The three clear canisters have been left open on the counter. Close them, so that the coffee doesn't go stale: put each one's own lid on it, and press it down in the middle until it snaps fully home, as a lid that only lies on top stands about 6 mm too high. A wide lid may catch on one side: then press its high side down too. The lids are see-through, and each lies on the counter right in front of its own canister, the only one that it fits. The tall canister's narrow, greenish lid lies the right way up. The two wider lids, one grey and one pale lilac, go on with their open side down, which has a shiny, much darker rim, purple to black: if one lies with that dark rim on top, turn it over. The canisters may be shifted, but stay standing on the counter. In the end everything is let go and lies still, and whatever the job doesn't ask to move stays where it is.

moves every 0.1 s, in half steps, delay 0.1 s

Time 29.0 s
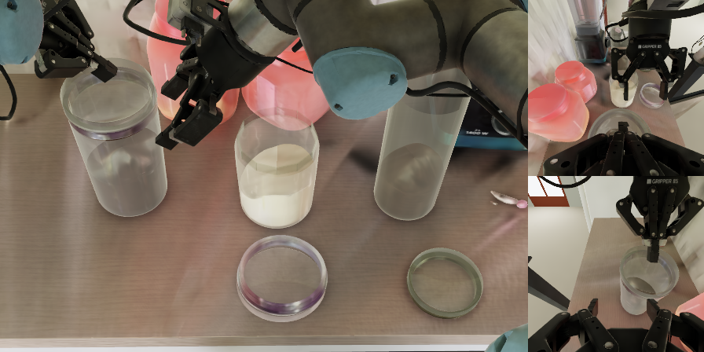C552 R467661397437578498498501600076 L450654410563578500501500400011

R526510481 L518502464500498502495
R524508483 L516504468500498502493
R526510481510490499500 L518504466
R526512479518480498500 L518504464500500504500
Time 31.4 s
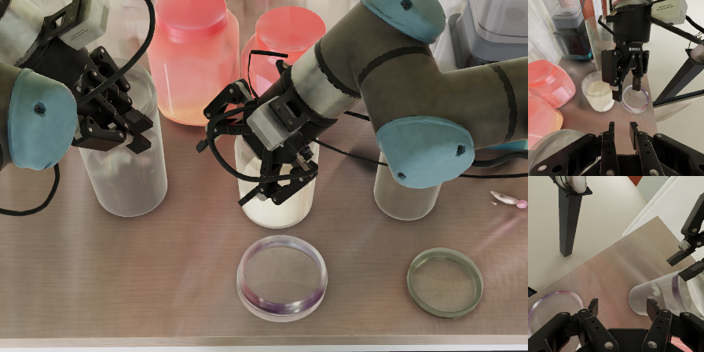C552 R484670383440580499437453562076 L462657387556583502504500400028

R530514481530460499500 L517524474499498506500
R524512484524468499500 L514520479497498506500
R526514483528464499500 L515524477497498506506
R528514483530462497500 L517528478499498508500
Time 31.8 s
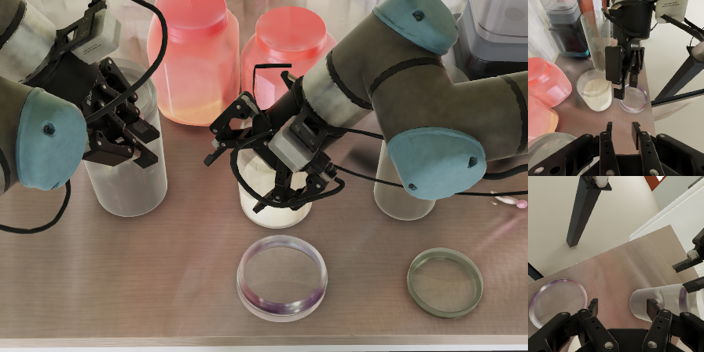C552 R488672381440580499428447544076 L464659384553585502505499400033

R524512486526468499500 L514524481499498506500
R528514485528464497500 L514528481499498508506
R530514485528462497500 L516530480499496508500
R526512487525466497500 L514526483499498508500
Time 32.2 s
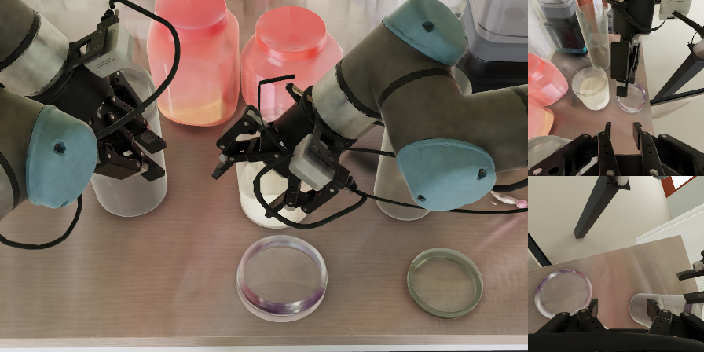C552 R490674379441581499423444529076 L466662382551586502506499400037

R528514487526464497500 L514530483499496508506
R528516487528462497500 L514534483499496508500
R525514489525466497500 L512532485499498508500
R527516489526464497500 L514534485499498508506
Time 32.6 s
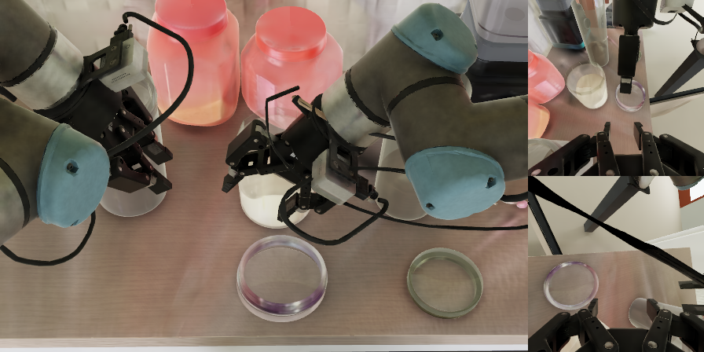C552 R493676378442581499419442510076 L468665380548588503507499400040

R529516489527462495500 L516538486499498510500
R525516491525466497500 L513534487499498508500
R527516491527462495500 L514538485499496510506
R529518491527460495500 L516540486497496510500
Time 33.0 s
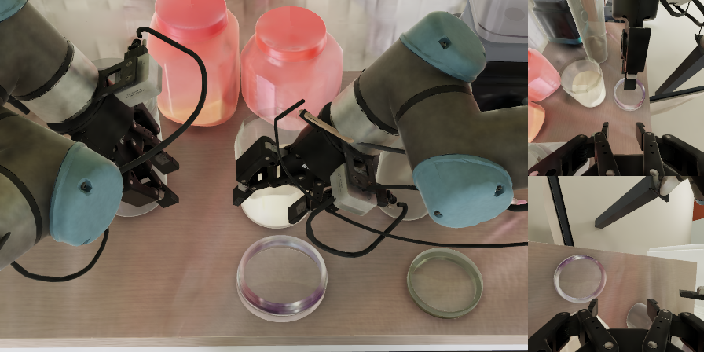C552 R497678376444583499418444489076 L470669378545589503508499400045

R527516493525464495500 L513538487497496508500
R529518493525462495500 L514540485497496510506
R529520491527460495500 L516542486499496510500
R527518493523464494500 L513538487499498508500
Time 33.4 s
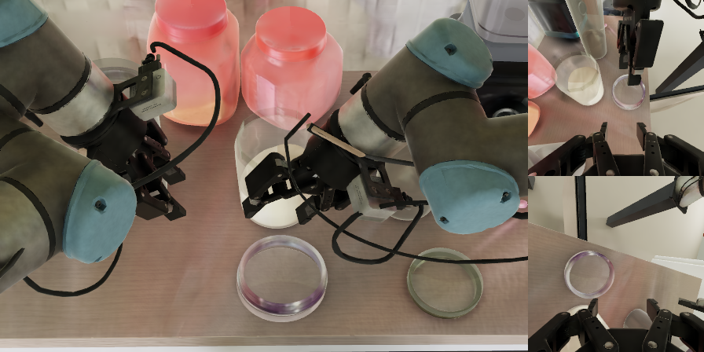C552 R499680376445584499420447473076 L471673377542591503510499401048

R529518493525462495500 L514540485499498510506
R529520495527460493500 L514542485499498510500
R527518495523464494500 L513538487499498508500
R528520497525462493500 L514540485497496510507
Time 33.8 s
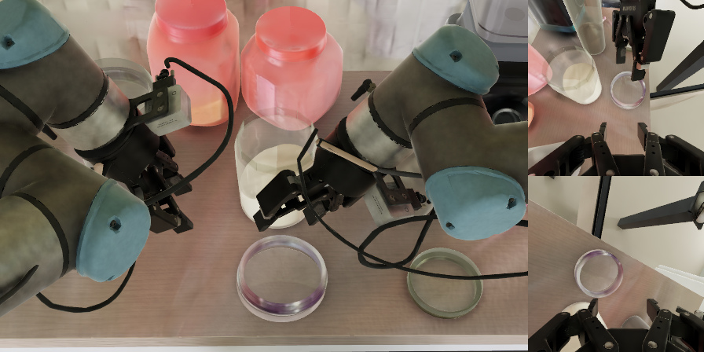C552 R503683375448585499425454453076 L473677375538593504511499401053

R530520497525460493500 L516542486497496510500
R526518497523464492500 L513538487497496510500
R528520497523460492500 L514540485499496510507
R530522499523458492500 L514542485499496510500
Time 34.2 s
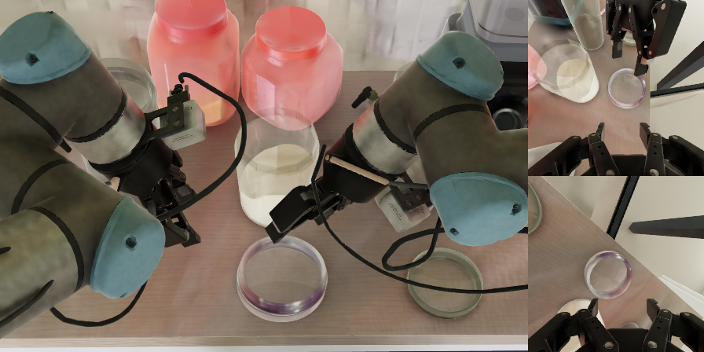C552 R506685374450587499432460439076 L475681374535594504513499401057

R526520499521462492500 L511538487499498508500
R528520499521460492500 L514540485499498510506
R530524499523458490500 L514542485499498510500
R528522499519462492500 L513538487499498508500
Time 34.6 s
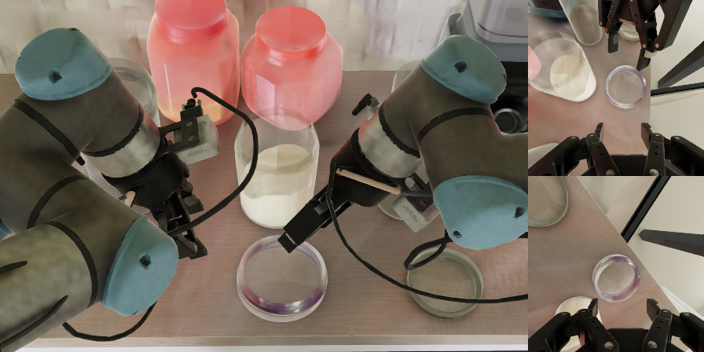C552 R509687374453588499442468425076 L476685372531595504514500401061

R528522499521460492500 L514538485497496510506
R528522501521460492500 L514538485497496510500
R528522501519462492500 L511538487497496510500
R526522501519462492500 L511538487499496508506
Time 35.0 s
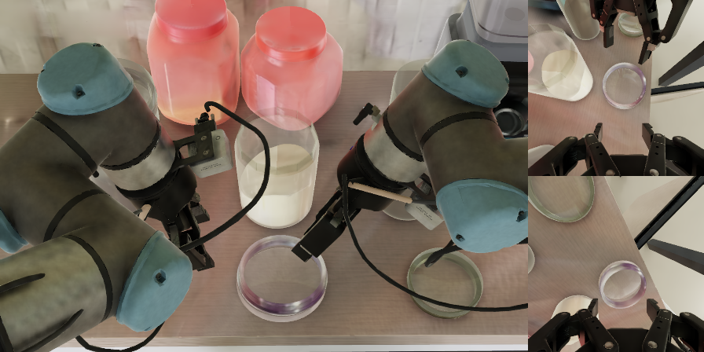C552 R512690374456590499455477414076 L478689370528596504515500401065

R526522501517464492500 L511536487499498508500
R524520501515466494500 L511534489499498508500
R522518500513470493500 L509532489499498508500
R520518500513472493500 L509530489499498506500
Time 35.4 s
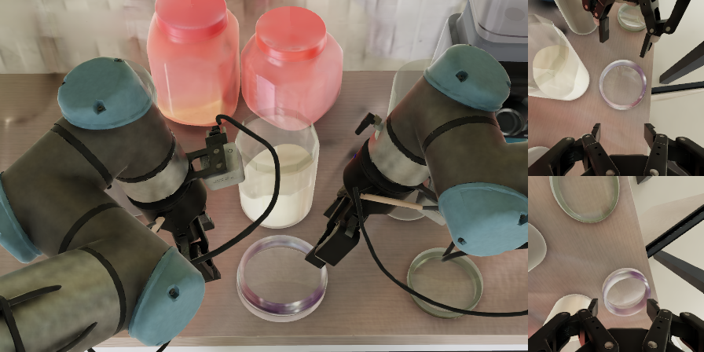C552 R515692374459591499470486406076 L480693369524597504516500401069

R520516500511474495500 L507528491499498506500
R518516500511476495500 L507526491497498506500
R516514500509478495500 L507524493
R514512500509480495500 L507522493
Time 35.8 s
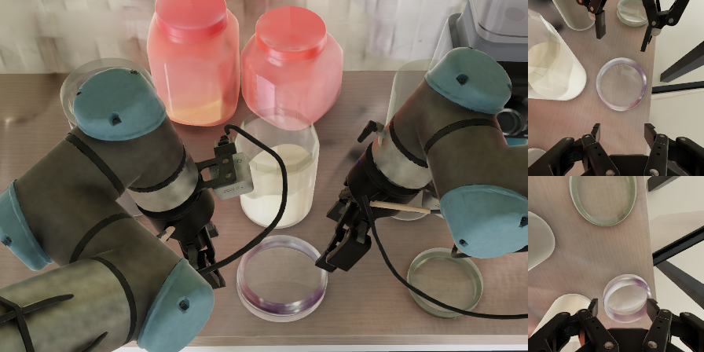C552 R517694374461592499479490403076 L481695368522597504517500401069

R514512500508482497500 L505520492500498504500
R512510501506486497500 L503518494
R510510501506486497500 L503516494500498504506
R510508501504488496500 L503516494500500504506
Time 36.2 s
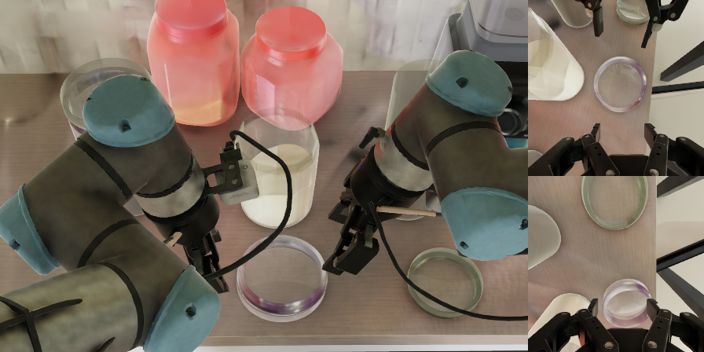C552 R519695374463593499486494401076 L482697367521598504518500402069

R510508501504488496500 L503514494498500504506
R508508499504490498500 L503514494498500504506
R508508499504490498500 L503514494
R508508499504490498500 L502512496
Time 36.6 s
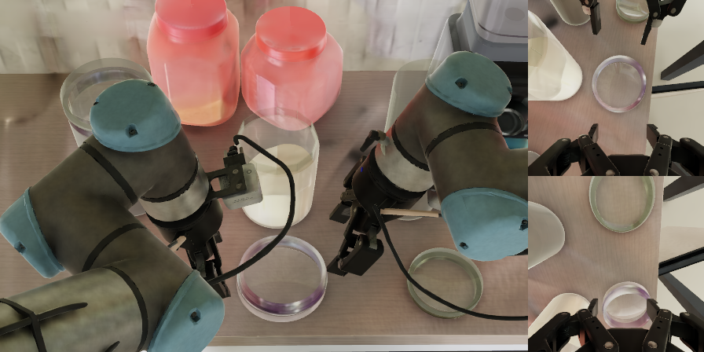C552 R520696374464593499491496401076 L482698367519598504518500402075

R508506501504490498500 L502512496
R508506501504492498500 L502512496500498502500
R508506501502492498500 L502512496
R508506501502492498500 L502512496
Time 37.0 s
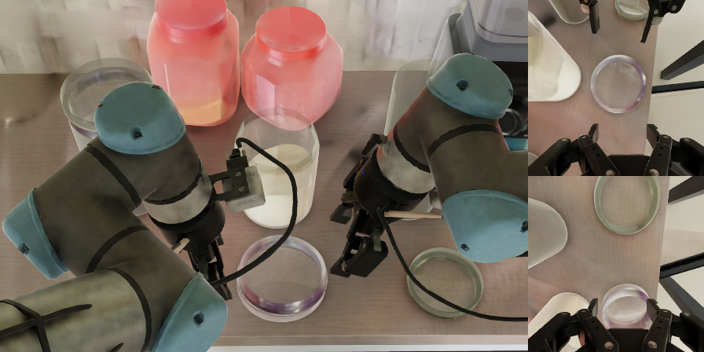C552 R520696374464593500495498400076 L482699366519598503518500402075

R508506499502492498500 L502514496500498504500
R508506499502492498500 L502514496
R508506499504490498500 L500514496
R506506499502492498500 L500512496
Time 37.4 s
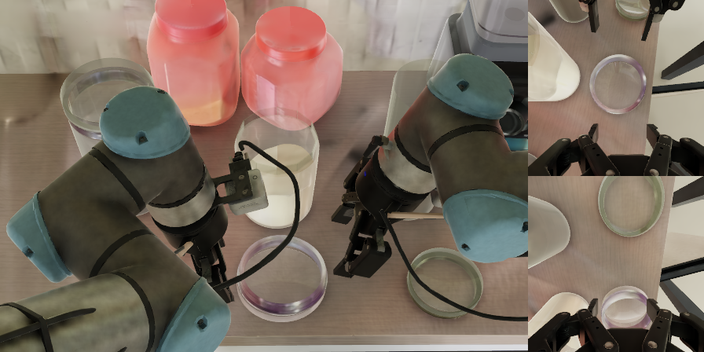C552 R521697374465594499498499400076 L483700366518598504519500402075

R504506498502494498500 L500510498
R504504500 L498508498
R502504500 L498506498
L498506498
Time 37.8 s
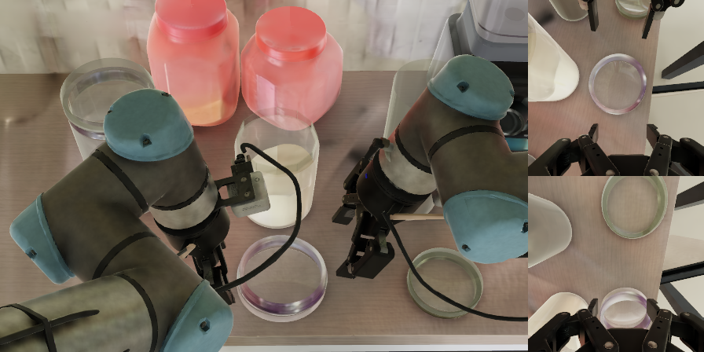C552 R522697374465594499501500400076 L483701366517598504519500402075

L498504498
hold
hold
hold
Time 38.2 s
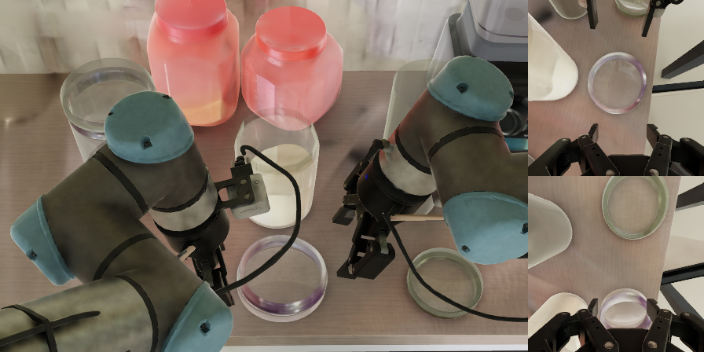C552 R522698374466594499501500400076 L483701366517598503519500402075

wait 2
R498508496500500500484 L500508498500500500484
R495516491500500500484 L501516492500500500484
R493526487500500500484 L501526488500500500484
R492534485 L502532486
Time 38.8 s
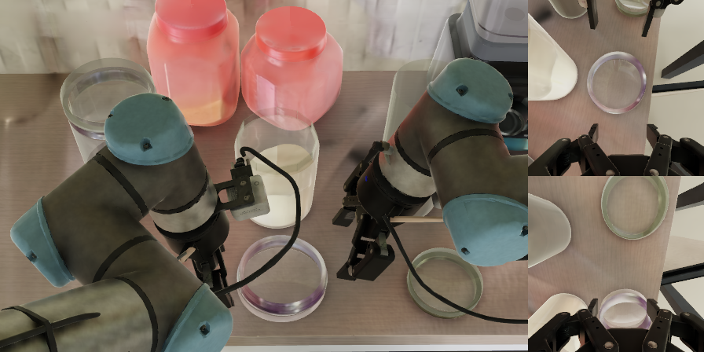C552 R522698374466594499501500400070 L483702365517598503519500402069

R490540483 L502536484
R492534485 L502530486
R491536489 L503532490
R489536493 L507536495
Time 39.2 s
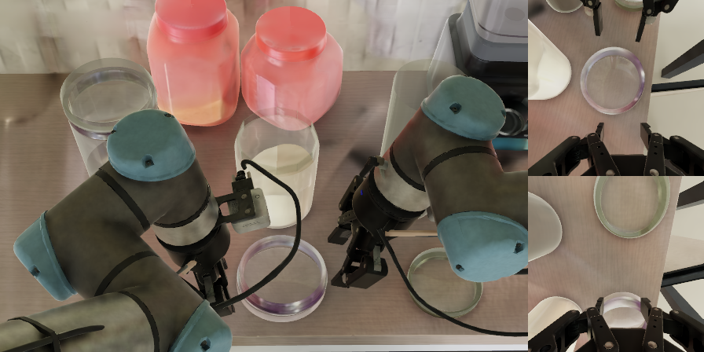C552 R521703372466594499501500400060 L483706364517598503519500402059

R488540497 L510540497
R488536499 L510536499
R484526500 L514526500
R480516500 L518516500
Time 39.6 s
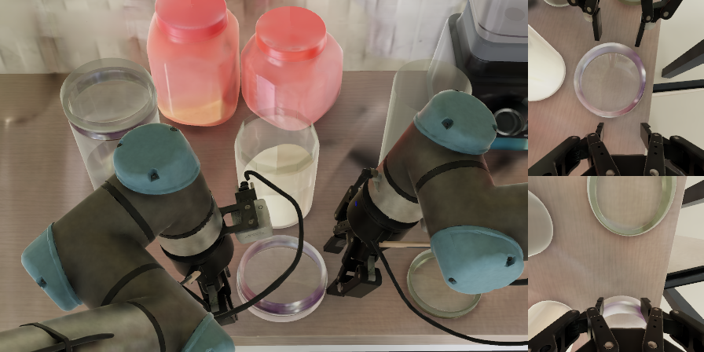C552 R519707372466594499501500400060 L484710363517598503519500402059

R480508500 L520510500
R480504500 L520504500
R486496500 L516496502
R490490503 L512492501
